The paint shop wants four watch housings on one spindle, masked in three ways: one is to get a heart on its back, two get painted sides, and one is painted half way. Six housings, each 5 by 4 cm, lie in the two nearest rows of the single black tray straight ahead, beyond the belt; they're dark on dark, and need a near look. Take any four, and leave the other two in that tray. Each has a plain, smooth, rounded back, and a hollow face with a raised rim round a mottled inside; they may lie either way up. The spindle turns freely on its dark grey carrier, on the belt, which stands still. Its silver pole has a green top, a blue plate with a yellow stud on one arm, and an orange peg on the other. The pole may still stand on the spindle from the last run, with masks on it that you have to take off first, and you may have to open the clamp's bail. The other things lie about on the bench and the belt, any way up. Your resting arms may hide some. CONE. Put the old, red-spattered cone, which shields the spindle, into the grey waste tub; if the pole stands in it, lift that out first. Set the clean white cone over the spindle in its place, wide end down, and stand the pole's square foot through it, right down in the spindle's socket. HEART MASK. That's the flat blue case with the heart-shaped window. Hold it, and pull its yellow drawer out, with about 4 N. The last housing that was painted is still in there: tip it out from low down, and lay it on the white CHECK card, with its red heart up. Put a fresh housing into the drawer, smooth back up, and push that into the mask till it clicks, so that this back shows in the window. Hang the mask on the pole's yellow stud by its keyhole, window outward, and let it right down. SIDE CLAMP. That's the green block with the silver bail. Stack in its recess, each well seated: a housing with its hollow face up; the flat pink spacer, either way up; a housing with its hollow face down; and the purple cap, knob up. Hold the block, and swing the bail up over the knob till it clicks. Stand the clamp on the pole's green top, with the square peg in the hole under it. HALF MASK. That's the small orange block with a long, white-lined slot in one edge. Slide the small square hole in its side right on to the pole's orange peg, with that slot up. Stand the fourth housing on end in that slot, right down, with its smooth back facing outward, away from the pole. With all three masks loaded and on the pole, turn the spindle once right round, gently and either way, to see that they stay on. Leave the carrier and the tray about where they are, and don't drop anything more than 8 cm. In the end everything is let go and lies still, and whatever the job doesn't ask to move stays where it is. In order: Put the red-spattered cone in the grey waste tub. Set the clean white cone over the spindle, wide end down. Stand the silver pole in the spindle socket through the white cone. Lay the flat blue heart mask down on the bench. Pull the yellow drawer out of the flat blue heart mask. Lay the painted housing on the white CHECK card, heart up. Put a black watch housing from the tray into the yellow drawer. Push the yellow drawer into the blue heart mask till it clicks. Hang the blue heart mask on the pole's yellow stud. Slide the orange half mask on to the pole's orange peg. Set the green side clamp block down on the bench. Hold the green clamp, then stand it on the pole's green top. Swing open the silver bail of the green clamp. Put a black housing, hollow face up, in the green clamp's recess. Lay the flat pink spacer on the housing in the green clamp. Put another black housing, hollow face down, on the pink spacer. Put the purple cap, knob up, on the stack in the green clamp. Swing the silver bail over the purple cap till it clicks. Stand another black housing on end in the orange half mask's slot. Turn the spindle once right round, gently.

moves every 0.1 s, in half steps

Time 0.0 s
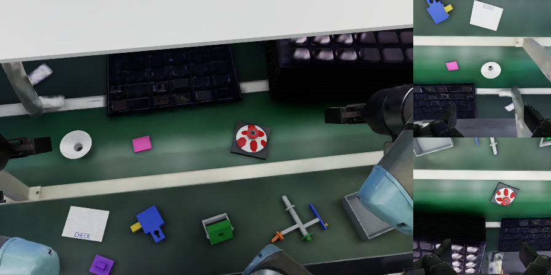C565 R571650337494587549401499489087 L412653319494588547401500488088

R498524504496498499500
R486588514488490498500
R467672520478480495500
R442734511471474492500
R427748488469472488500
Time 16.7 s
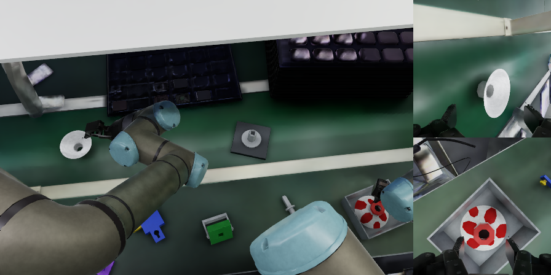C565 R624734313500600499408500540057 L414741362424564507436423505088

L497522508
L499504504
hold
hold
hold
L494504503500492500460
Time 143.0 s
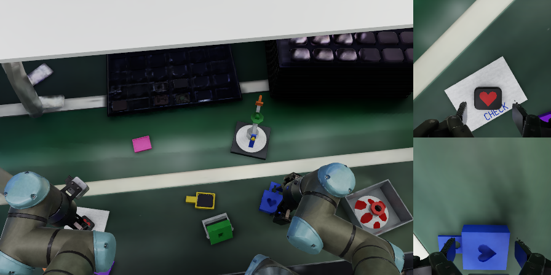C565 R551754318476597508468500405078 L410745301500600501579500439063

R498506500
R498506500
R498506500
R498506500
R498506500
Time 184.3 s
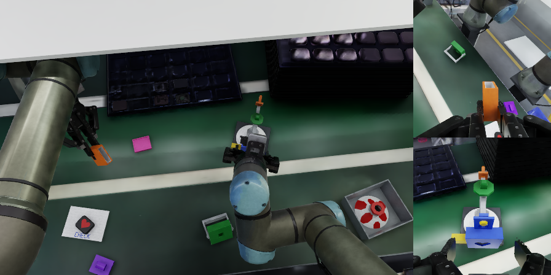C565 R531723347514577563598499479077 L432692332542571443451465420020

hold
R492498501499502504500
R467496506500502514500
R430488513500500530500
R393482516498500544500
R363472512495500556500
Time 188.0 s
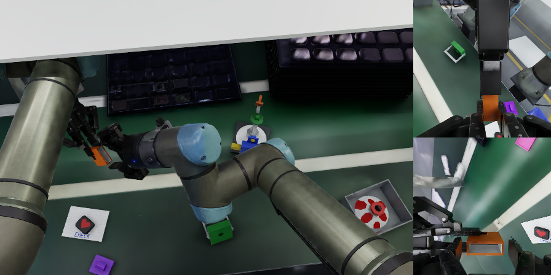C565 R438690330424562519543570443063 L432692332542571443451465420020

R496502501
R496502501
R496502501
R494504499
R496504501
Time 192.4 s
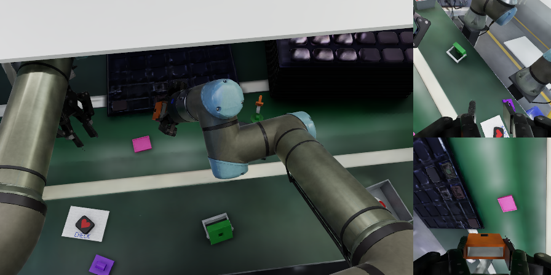C565 R471703370452580537474527407049 L429686337542571443451465420039

R636530586464580501490
R641528581466582502490
R644526571469582502490
R647524564471582502490
R646522553473580503490
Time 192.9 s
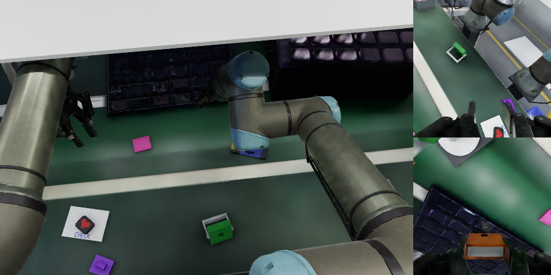C565 R503709386476589539422506438049 L429686337542571443451465420039

R643520545475578503490
R638516536480574501490
R634514527484570500490
R624512520486566500490
R613510515488560500490
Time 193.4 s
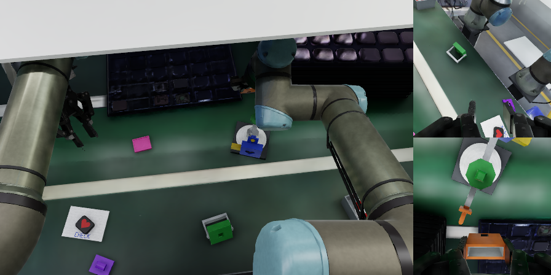C565 R534712394496594533401499490049 L429686337542571443451465420039

R599508511490554501490
R584506507492544499490
R568504503494536499490
R550502501496526499490
R532502500498516500490
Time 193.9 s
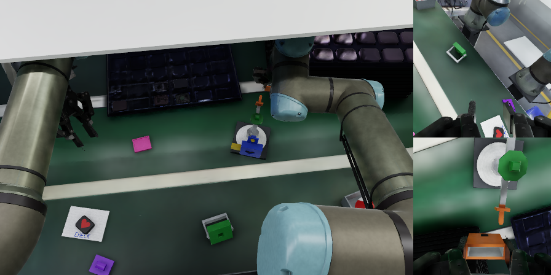C565 R550713395505596529402500520049 L429686337542571443451465420039

R514502500498508500490
R506502499
hold
hold
hold
R483518506
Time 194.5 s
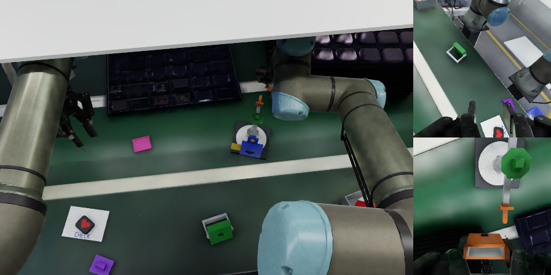C565 R551713395506596528402500522049 L429686337542571443451465420039

R451550522502500502490
R434564528
R455542518
R483514504
hold
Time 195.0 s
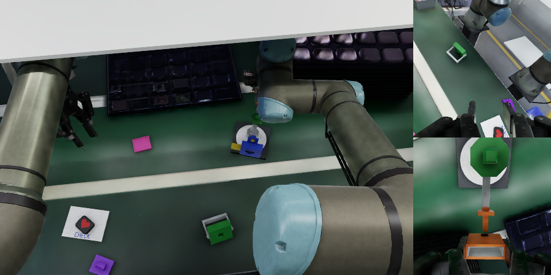C565 R542722398505596528402499522049 L429686337542571443451465420039

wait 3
R500500498
R501500496
R499500494
R499500496
R499500496
R499500496
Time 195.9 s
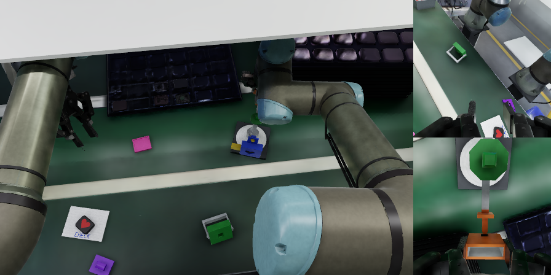C565 R542722398505596528402499522049 L429686337542571443451465420039

R499500494
R499500494
R499500494
R499500494
R499500494
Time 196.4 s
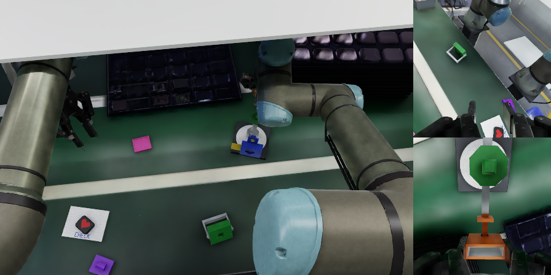C565 R542723396505596528402499522049 L429686337542571443451465420039

R499500494
R499500496
R499500496
R499500496
R499502494
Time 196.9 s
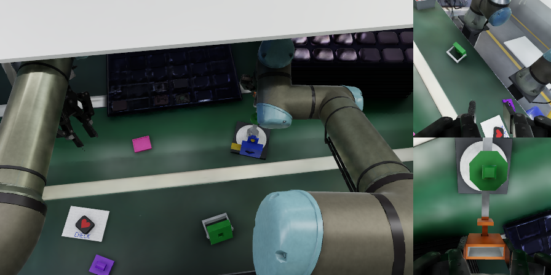C565 R541723395505596528402499522049 L429686337542571443451465420039

R499502494
R499500494
R499500494
R499500494
R499502494
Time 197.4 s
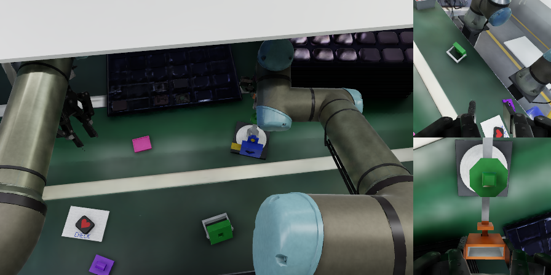C565 R541723394505596528402499522049 L429686337542571443451465420039

R499500496
R499500496
R499500494
R499500494
R499500494
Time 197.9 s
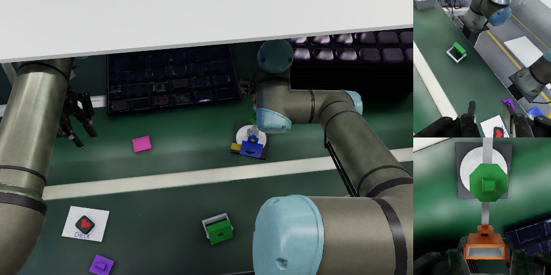C565 R541724393505596528402499522049 L429686337542571443451465420039

R499500496
R499500494
R499500494
R499500494
R499502496
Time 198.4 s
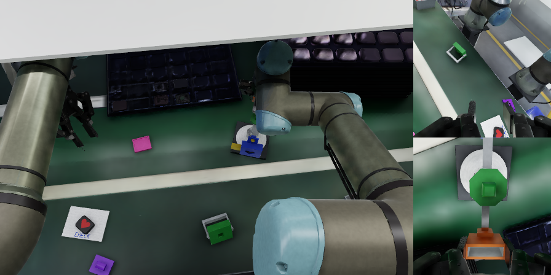C565 R541724392505596528402499522049 L429686337542571443451465420039

R499502496
R499500494
R499500496
hold
hold
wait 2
